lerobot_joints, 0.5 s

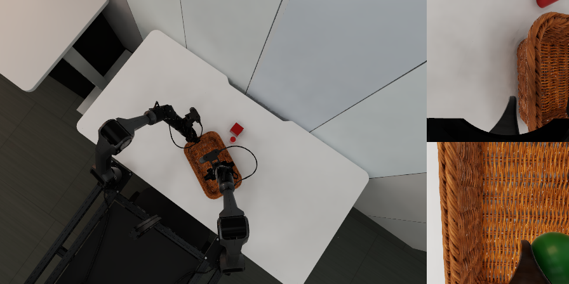R joints 32 121 -63 7 33 -29, 284 -62 78, 7 14 -99, 88 -48 -1, 44. L joints -18 122 -65 -53 43 53, 354 108 85, 3 -59 -81, -41 -74 53, 51. Camera 213 -84 1403, 12 8 -99, 55 -83 0
{"right_j1.pos": 32.3, "right_j2.pos": 121.3, "right_j3.pos": -63.5, "right_j4.pos": 6.9, "right_j5.pos": 32.6, "right_j6.pos": -28.8, "right_grip.pos": 44, "left_j1.pos": -18.0, "left_j2.pos": 122.5, "left_j3.pos": -64.9, "left_j4.pos": -53.0, "left_j5.pos": 43.4, "left_j6.pos": 52.5, "left_grip.pos": 51}

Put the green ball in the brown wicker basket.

{"right_j1.pos": 32.3, "right_j2.pos": 126.4, "right_j3.pos": -63.0, "right_j4.pos": 7.9, "right_j5.pos": 27.8, "right_j6.pos": -30.0, "right_grip.pos": 37, "left_j1.pos": -20.7, "left_j2.pos": 127.0, "left_j3.pos": -64.9, "left_j4.pos": -58.4, "left_j5.pos": 38.8, "left_j6.pos": 56.5, "left_grip.pos": 50}
